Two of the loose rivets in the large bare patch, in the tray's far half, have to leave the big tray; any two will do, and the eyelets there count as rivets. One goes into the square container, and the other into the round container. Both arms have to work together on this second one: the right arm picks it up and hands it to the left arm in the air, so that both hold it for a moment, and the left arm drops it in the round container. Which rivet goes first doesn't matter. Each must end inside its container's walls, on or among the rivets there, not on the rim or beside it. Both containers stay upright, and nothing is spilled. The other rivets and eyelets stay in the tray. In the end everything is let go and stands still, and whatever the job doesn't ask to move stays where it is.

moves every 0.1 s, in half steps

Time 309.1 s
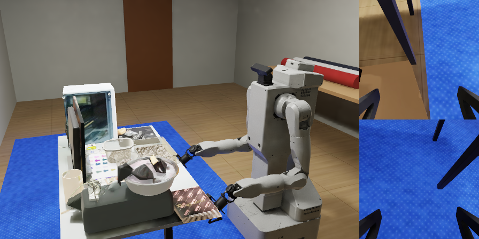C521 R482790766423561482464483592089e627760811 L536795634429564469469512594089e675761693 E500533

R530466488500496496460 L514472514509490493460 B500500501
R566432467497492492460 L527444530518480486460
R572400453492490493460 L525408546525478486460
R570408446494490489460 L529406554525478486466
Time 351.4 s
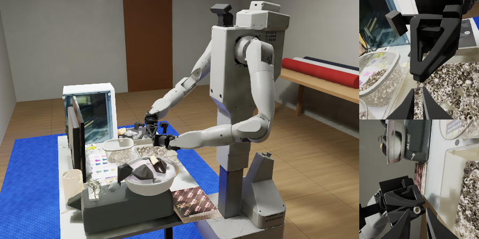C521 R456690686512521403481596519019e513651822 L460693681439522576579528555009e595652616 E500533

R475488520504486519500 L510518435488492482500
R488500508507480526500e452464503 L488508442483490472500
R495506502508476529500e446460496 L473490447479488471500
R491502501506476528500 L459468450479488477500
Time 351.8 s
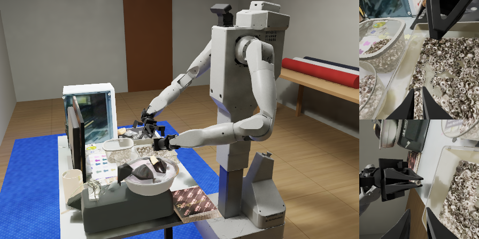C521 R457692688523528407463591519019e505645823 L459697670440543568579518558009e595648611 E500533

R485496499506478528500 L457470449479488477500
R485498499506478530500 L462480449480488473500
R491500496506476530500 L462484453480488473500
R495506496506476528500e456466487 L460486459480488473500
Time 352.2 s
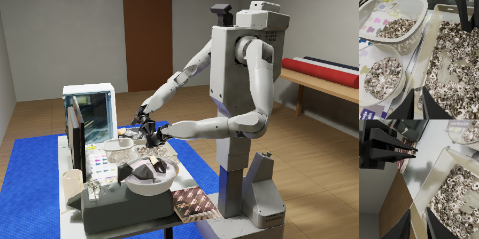C521 R455693688531538413442580514019e498641820 L452694660445563555577511563009e586644608 E500533

R495504496506478528500e458464488 L456490464478488472500
R491498495506478528500 L451492471478488472500
R489496496504478527500 L447494477480488475500e423488517
R490498494504476529500 L443496480480488475500e419486522
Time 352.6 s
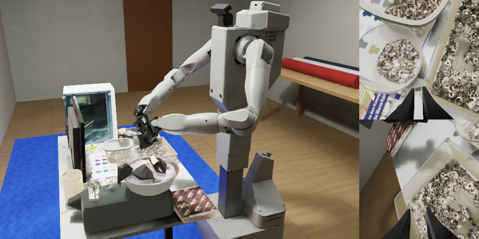C521 R456696688537549421426567507019e492636818 L444695654456580540573506568009e573641609 E500533

R492500493506476530500 L443504491480488473500
R498504493506476528500 L441506497480488473500
R502502488504476527500 L434504500481488476500
R501502487504476527500 L431504501480488475500
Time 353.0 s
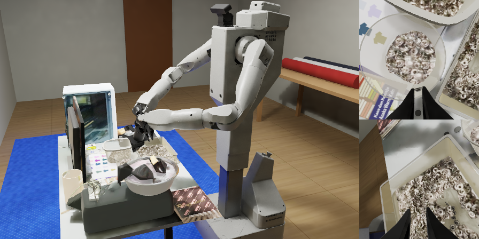C521 R456699688538560430414551497019e487632815 L434699653471592525567501574009e556637615 E500533

R500502489504474527500 L433506502480486473500
R500500489504474527500 L432504504480486473500
R499500487504476527500 L452494503489492485500
R500500489504476527500 L471490491493496491500e434406481
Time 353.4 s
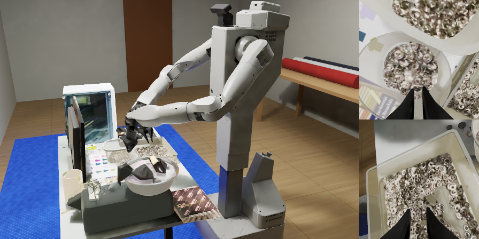C521 R455702688536571440407534484019e483628812 L428703659484597517565497576009e539628620 E500533

R502502490504474527500 L473484464491494496500e455428483
R504502489505474526500 L476478467493494502500e473450485
R502502488507474526500 L482478485
R502500488506474528500 L494490493
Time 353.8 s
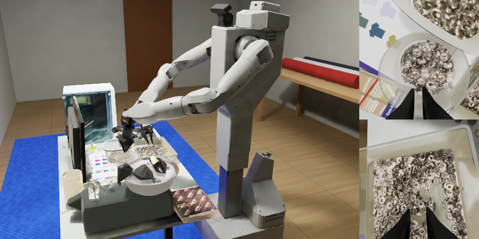C521 R456704687532581451407518469019e479625808 L423700653482598512562501578009e534620618 E500533

R503500486504474527500
R503500486504474527500 L507504498
R502504488504476527500 L505504498
R502506488504476527500e492494482 Le494480493
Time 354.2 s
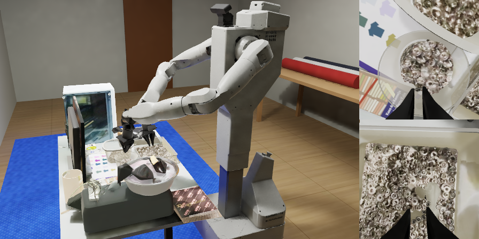C521 R456707686523588460411502454019e476622805 L424701654483598513562500578009e534619618 E500533

R502510488504474527500 Le490476492
R507516488505474526500 L496492499
R509522488504482517500 L485478494
R501518485501490509500e508518484 L493488497
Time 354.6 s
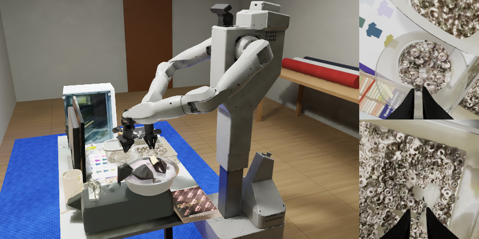C521 R458711685516593466419493442019e475621802 L424700654483598513562500578009e533618617 E500533

R499518491500494504500e515526489 L504504500
R500520496 L506506500e491480495
R507524503502496501500 L504504501e491478495
R508522501 L498494499
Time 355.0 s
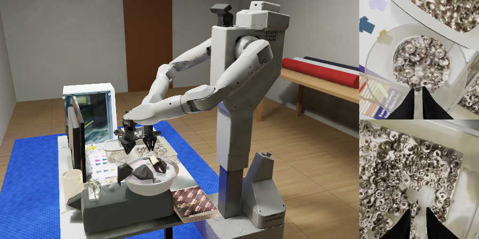C521 R456713683514593466421490439019e477625800 L426703654485598513562499578009e533616617 E500533

R504514495501496503500 L488484498
R502514494 L496494499
R500508494499498502500e510516495 L506506502
R501504496e511514500 L506506502
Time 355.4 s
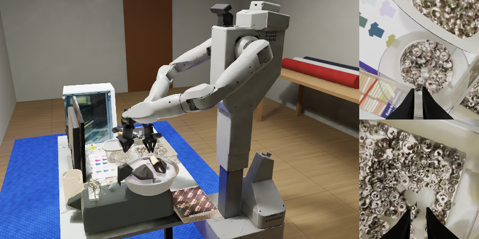C521 R456715683512593467422488438019e477626798 L424700653483598513562501578009e532615616 E500533

R510508502 L504502501
R506504502
hold
hold
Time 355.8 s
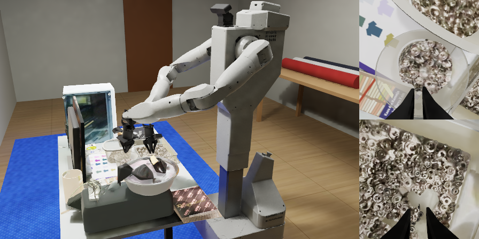C521 R457717683513593467422489438019e478627799 L424701654483598513562500578009e532615616 E500533

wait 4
R500504500500498500492 L500524504
R498510499500500500492 L500544511
R496508499501500503495 L503548510
R499506497 L508548518
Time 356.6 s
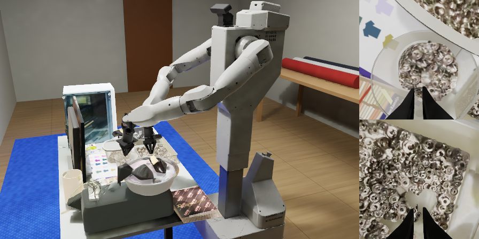C521 R456718683513593467423489438011e478628798 L424707654482598513562501578009e532617619 E500533

R499506497 L505538515
R499506497 L501528509
R498506499 L500522506
R500506500e509510499 L500518504
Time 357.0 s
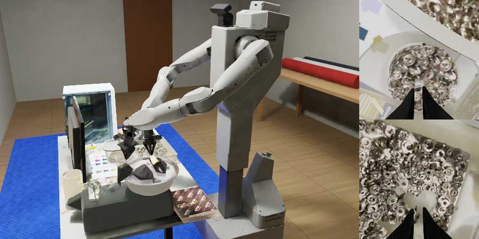C521 R456719682512594467423488437011e479628797 L424712656483598513562500578009e531620622 E500533

R500506500e509510499 L500516504
R506508502 L502514505
R500506500 L500508504
R499510497 L501504503
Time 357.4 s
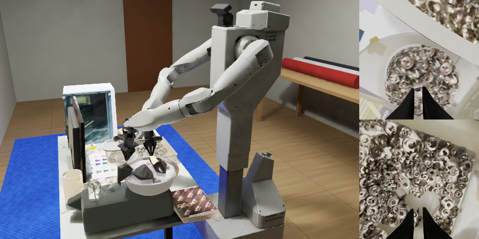C521 R456721682513594467423488437011e480630797 L424714656483598513562500578009e531621623 E500533

R499510497
R501506498
hold
hold
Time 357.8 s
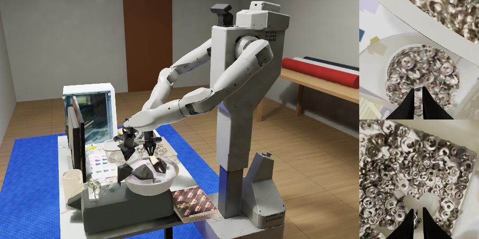C521 R456722682513594467423489437011e480630796 L424714656483598513562500578009e531621623 E500533

hold
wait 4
R500502500 L500498500500500500513
R499508502 L500498500500500500513
R502510501 L500498500500500500509
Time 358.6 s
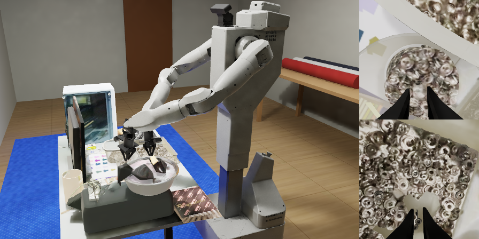C521 R456723682512594467423488437011e480631796 L424714656483598513562500578020e531621623 E500533

R503510499
R501506496
R501504498
hold
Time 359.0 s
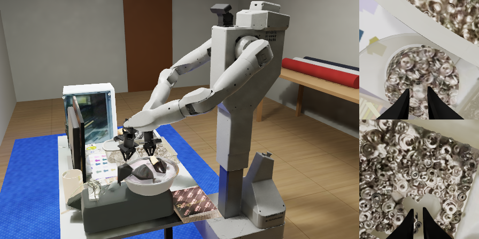C521 R456724682513594467423488437011e480631795 L424714656483598513562500578021e531621623 E500533

R500502500
hold
hold
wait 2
R503498499498500499495
